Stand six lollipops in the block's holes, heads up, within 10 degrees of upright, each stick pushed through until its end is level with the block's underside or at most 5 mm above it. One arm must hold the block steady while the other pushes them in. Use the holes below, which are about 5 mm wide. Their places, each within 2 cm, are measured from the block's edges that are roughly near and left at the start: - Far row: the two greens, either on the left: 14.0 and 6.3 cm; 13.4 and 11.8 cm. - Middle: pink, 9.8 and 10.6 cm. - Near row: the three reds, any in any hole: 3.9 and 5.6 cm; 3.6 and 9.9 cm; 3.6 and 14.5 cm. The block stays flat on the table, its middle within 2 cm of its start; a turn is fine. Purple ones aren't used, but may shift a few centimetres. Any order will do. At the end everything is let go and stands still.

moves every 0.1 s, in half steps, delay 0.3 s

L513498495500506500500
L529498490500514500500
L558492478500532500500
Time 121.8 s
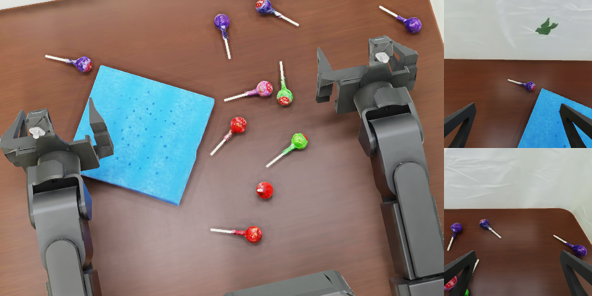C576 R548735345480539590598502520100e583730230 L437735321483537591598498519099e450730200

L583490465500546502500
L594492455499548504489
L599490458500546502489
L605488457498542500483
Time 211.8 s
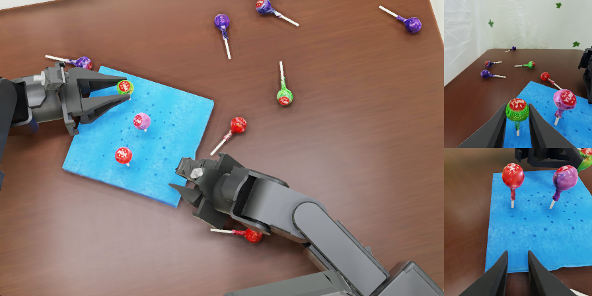C576 R480756298424556532539500592023e580731237 L462746332597509522522499402036e411687269

R503502503 L500494500
R505504503 L500496502
R505502503 L496480499
R505504503 L490466500
R505504503 L499420504500506508500
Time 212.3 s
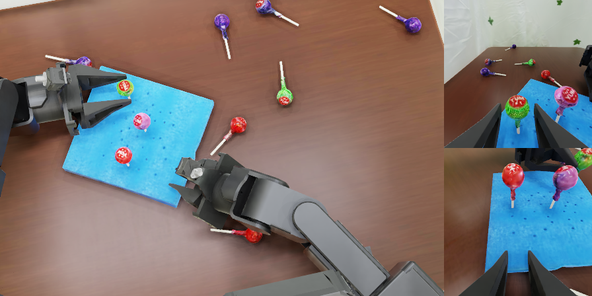C576 R480756298424556532539500592023e580731237 L462746332597509522522499402038e410687269

R505504503 L508390512498510520500
R503504503 L543364530504520521500
R505504503 L575378539501524525500
R505504503 L603412535496524526500
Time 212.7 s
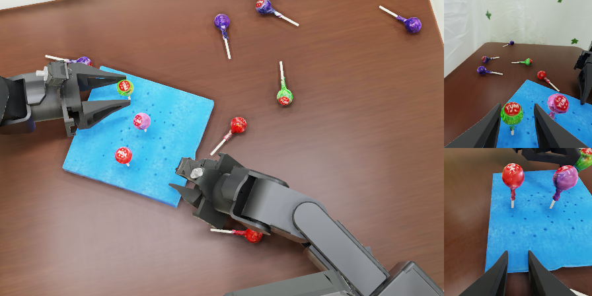C576 R480756298424556532539500592023e580731237 L462737331596520518519494402038e407683268

R503504503 L616436531494526529500
R505504503 L612464514488524538500
R505504503 L599488505486518546500
R503502503 L566526479490502557500
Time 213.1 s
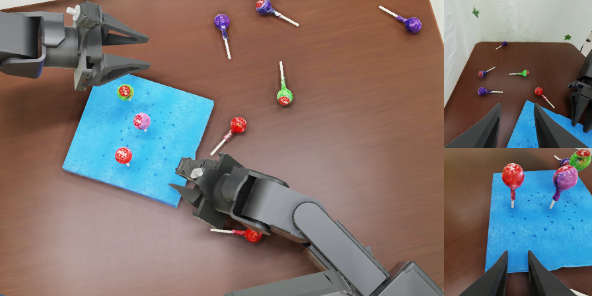C576 R480756298424556532539500592023e580731237 L479718338592539502505492401038e409673275

R505504503 L549540462493490562500
R505502503 L546542430491492559500
R503504503 L540542437492488558500
R503504503 L545544434491482551500
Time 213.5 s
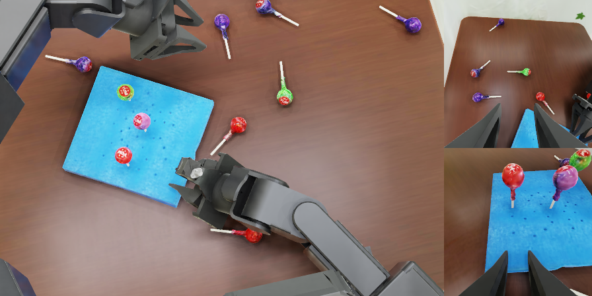C576 R480756298424556532539500592023e580731237 L494721339569572499514485402038e417663286

R505504503 L550554437491478549500
R505504503 L561564427488478546500
R505504503 L555574434486470546500
R505504503 L542576439486466536500e578558517
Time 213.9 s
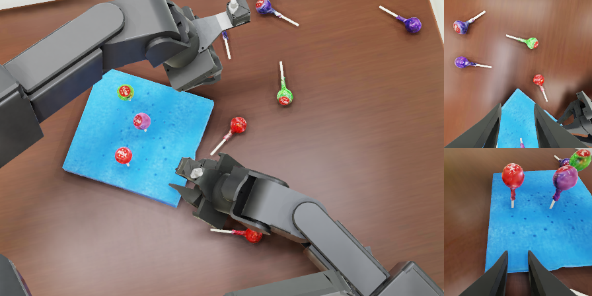C576 R480756298424556532539500592023e580731237 L497732332531595504542490410038e421662289

R505502503 L530568457490466528500e571550511
R503502503 L516542475492476517500
R503502503 L510524490496488509500
R505504503 L498512500497492505500
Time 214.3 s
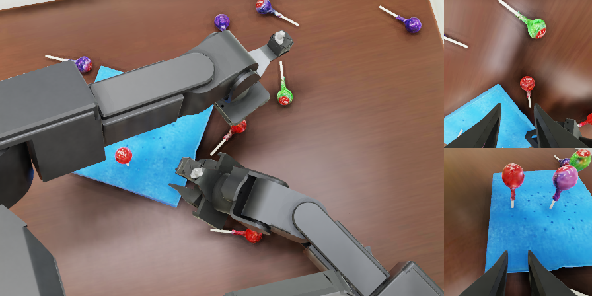C576 R480756298424556532539500592023e580731237 L504745322502600500568499426038e434668294

R505504503 L498510500e507496504
R503504503 L501508496e507496504
R505504503 L502504498
R505502503
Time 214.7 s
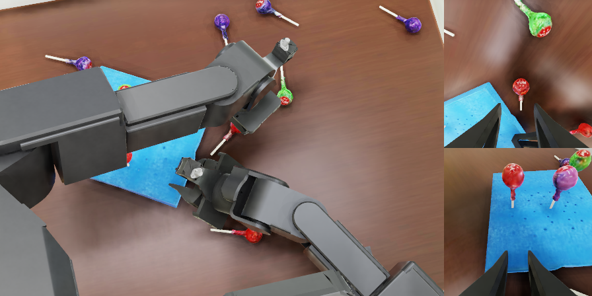C576 R480756298424556532539500592023e580731237 L505748321498600498572500430038e439671295

R505502503 L504502501
R505502503 L502502500
R505502503
R503502503
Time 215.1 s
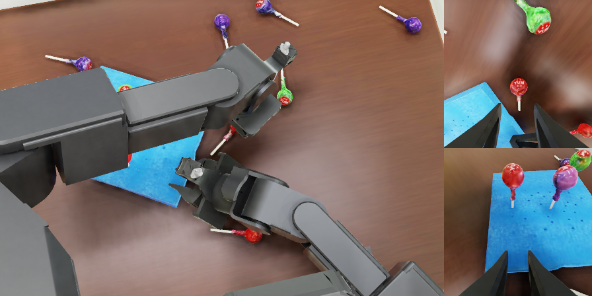C576 R480756298424556532539500592023e580731237 L505749320497600497571500430038e440671295

R505504503
R505504503
R503502503
R505504503
R503504503 L500510500
R502504500 L500518500500502500500
R502504500 L500534502500504500500
R502504500 L502546500500506500500
R502504500 L499550496e518516500
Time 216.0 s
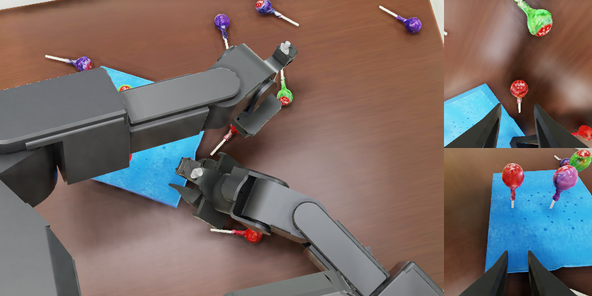C576 R480756298424556532539500592023e580731237 L505750321497600498571500430038e441671295

R502504500 L497542495500504502500e516512499
R502504500 L497524497
R502504500 L498514500
R502504500 L501510496
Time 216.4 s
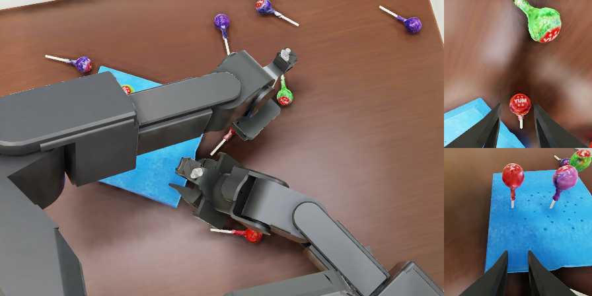C576 R480756298424556532539500592023e580731237 L505758321498600498569500427038e443673295

R502504500 L503508495
R502504500 L501506496
R502504500 L501506496
R502504500 L501504496
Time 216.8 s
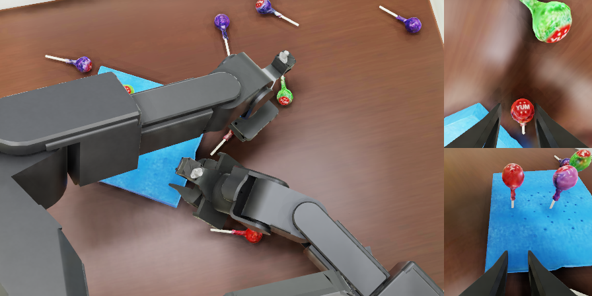C576 R480756298424556532539500592023e580731237 L505759322497600498569500428038e444674295

R502504500 L501504494
R502504500 L501504496500502500462
R502504500 L500502498500502500462
R502504500 L500500498500500500477
R502504500 L500500500500500500477
R502504500 L500500498500500500477
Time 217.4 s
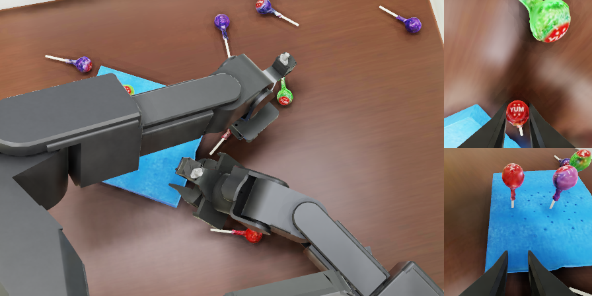C576 R480756298424556532539500592023e580731237 L505760321497600498568500427024e444674295

R502504500
R502504500
R502504500
R502504500
R502504500
R502504500
R502504500
R502504500
R502504500
R502504500
R502504500
R502504500
R502504500
R502504500 L500484500
R502504500 L498470500
R502504500 L492426498502508492490
R502504500 L477390501503512486490
R502504500 L450372512506516473490
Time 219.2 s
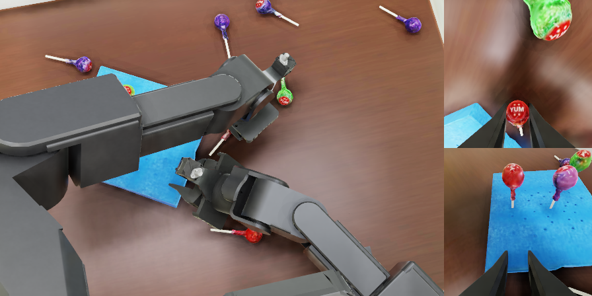C576 R480756298424556532539500592023e580731237 L505759320496600497568500427024e441672294

R502504500 L443380506508524463490
R502504500 L426406490509526459490
R502504500 L424418490510528455490
R502504500 L418428490512528454490
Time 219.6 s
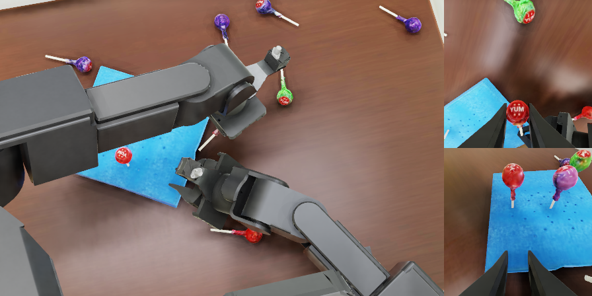C576 R480756298424556532539500592023e580731237 L499740318513599497556490418024e425665290

R502504500 L415436498518524453490
R502504500 L408452501520520453490
R502504500 L408464501521518451490e429506411
R502504500 L402482507523512452490e445526414
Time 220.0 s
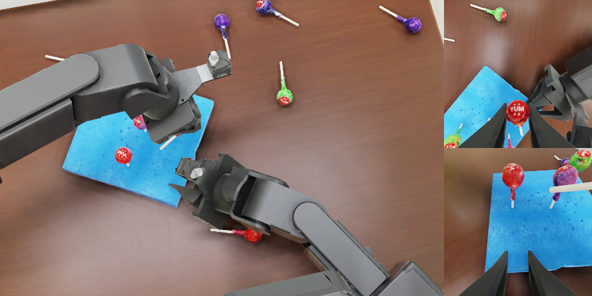C576 R480756298424556532539500592023e580731237 L485727312548588496528481406024e403659275

R502504500 L403498502519508451490
R502504500 L405506504519504451490
R502504500 L412510510524502448490
R502504500 L431524508517498448490
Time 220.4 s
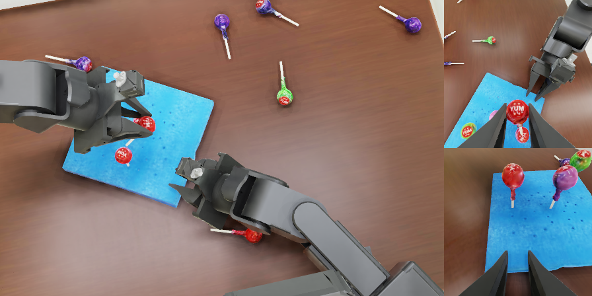C576 R480756298424556532539500592023e580731237 L469722308577563497503491400024e391663259

R502504500 L447530509513496452490
R502504500 L469534512511496470490
R502504500 L491536512504496480490
R502504500 L501534506500500490490
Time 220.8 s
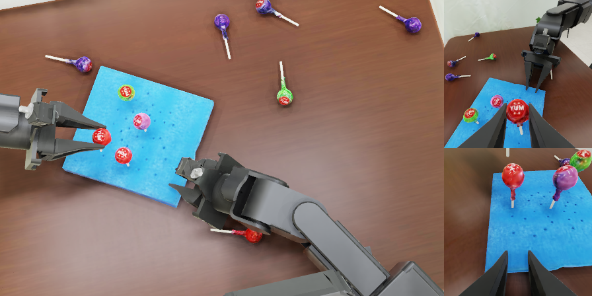C576 R480756298424556532539500592023e580731237 L454728307595531500498507400024e389673250

R502504500 L499534504
R502504500 L497518505
R502504500 L497510505
R502504500 L499506506
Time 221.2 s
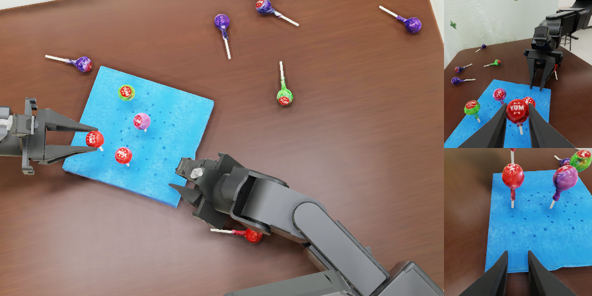C576 R480756298424556532539500592023e580731237 L453734308597522502500509400024e391677250

R502504500 L501506504
R502504500 L501504506
R502504500 L501502504
R502504500 L499500504
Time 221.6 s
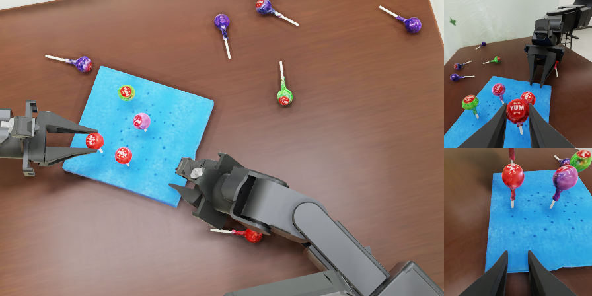C576 R480756298424556532539500592023e580731237 L453736308597522502500509400024e392678251

R502504500 L499498504
R502504500 L499498506
R502504500 L499498506
R502504500 L501498506
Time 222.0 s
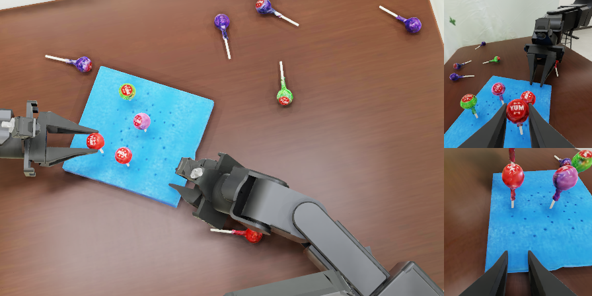C576 R480756298424556532539500592023e580731237 L453736308597522502500508400024e392678251

R502504500 L501496504
R502504500 L501496504
R502504500 L500496502
R502504500
R502504500
R502504500
R502504500 L500506500
R502504500 L498512500
R502504500 L498516500
R502504500 L498518500
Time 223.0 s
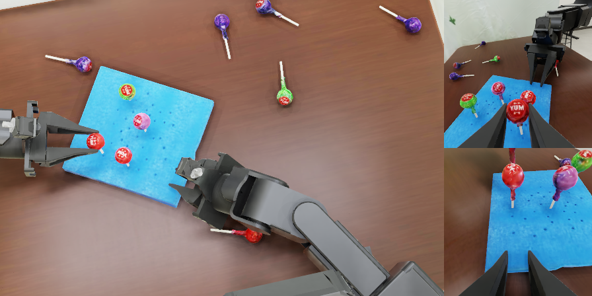C576 R480756298424556532539500592023e580731237 L453737308597522502500508400024e393678252

R502504500 L498518500
R502504500 L500514500
R502504500 L500510498
R502504500 L500506498
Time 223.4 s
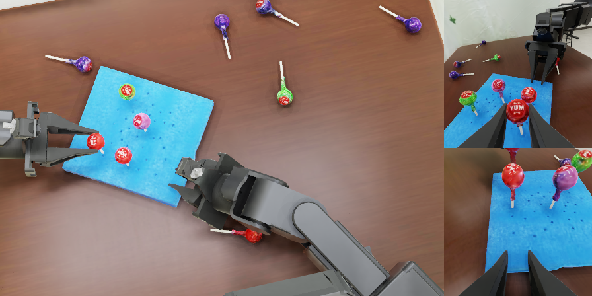C576 R480756298424556532539500592023e580731237 L453739309598522502500509400024e393679252

R502504500 L498506498
R502504500 L500506498
R502504500 L500504498
R502504500
